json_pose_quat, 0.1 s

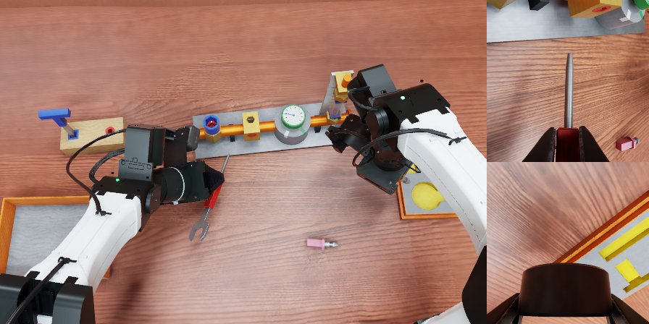R 298 -209 129, 3 -25 -97, 77 -61 18, 53. L 303 104 92, 30 -62 -73, -11 -78 62, 15. Camera 37 41 896, 35 1 -94, -3 -100 -2
{"right": {"position": [0.298, -0.209, 0.129], "rotation": [0.122, 0.896, 0.426, -0.041], "gripper": 0.053}, "left": {"position": [0.303, 0.104, 0.092], "rotation": [0.332, 0.929, -0.003, 0.163], "gripper": 0.015}}

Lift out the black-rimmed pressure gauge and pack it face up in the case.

{"right": {"position": [0.289, -0.246, 0.107], "rotation": [0.167, 0.841, 0.495, -0.145], "gripper": 0.012}, "left": {"position": [0.302, 0.116, 0.106], "rotation": [0.289, 0.938, -0.124, 0.148], "gripper": 0.000}}
